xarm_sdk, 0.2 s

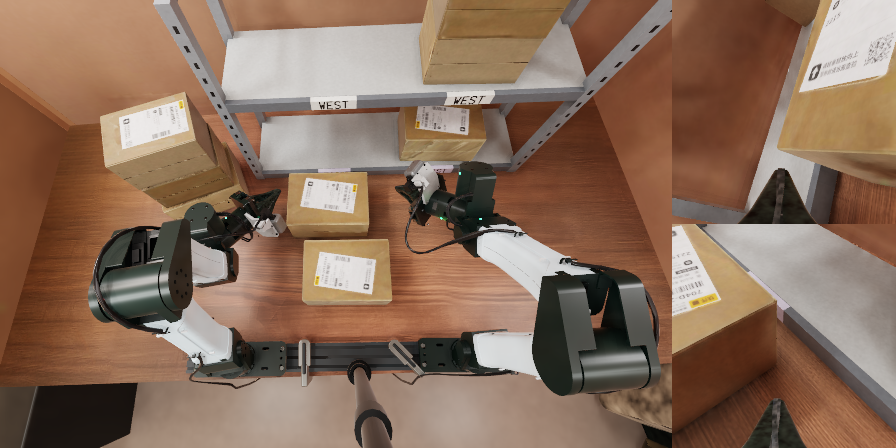R 364 -121 114, 56 67 -49, 77 -63 2, 0. L 366 172 114, 72 -67 -17, -43 -25 -87, 0. Camera 50 10 786, 33 3 -94, -2 -100 -4
right.set_servo_cartesian([364.2, -120.7, 113.8, 177.4, -60.9, 53.0])
right.set_gripper_position(0)
left.set_servo_cartesian([366.5, 172.3, 114.4, -101.1, -27.9, -127.6])
left.set_gripper_position(0)

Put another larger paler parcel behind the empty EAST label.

right.set_servo_cartesian([364.4, -122.6, 112.4, 177.8, -60.7, 52.2])
left.set_servo_cartesian([366.8, 174.1, 112.6, -101.7, -28.5, -126.5])
